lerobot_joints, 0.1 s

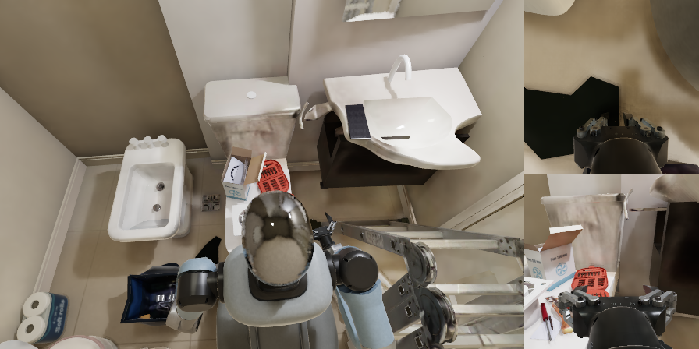R joints -124 80 35 134 9 7 -4, 294 -208 572, 95 15 -27, 15 -99 -1, 104. L joints 65 -71 -13 -50 58 6 38, 172 315 21, 0 0 -100, -99 -15 0, 27. Camera -127 33 1694, 50 -3 -87, -10 -99 -2
{"right_j1.pos": -123.8, "right_j2.pos": 79.6, "right_j3.pos": 35.0, "right_j4.pos": 134.1, "right_j5.pos": 8.6, "right_j6.pos": 6.6, "right_j7.pos": -3.6, "right_grip.pos": 100, "left_j1.pos": 65.3, "left_j2.pos": -71.3, "left_j3.pos": -13.0, "left_j4.pos": -50.4, "left_j5.pos": 57.9, "left_j6.pos": 6.3, "left_j7.pos": 37.9, "left_grip.pos": 26}

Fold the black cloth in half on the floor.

{"right_j1.pos": -123.8, "right_j2.pos": 79.6, "right_j3.pos": 35.0, "right_j4.pos": 134.1, "right_j5.pos": 8.6, "right_j6.pos": 6.6, "right_j7.pos": -3.6, "right_grip.pos": 100, "left_j1.pos": 64.8, "left_j2.pos": -71.6, "left_j3.pos": -12.8, "left_j4.pos": -49.2, "left_j5.pos": 58.0, "left_j6.pos": 5.8, "left_j7.pos": 37.1, "left_grip.pos": 26}
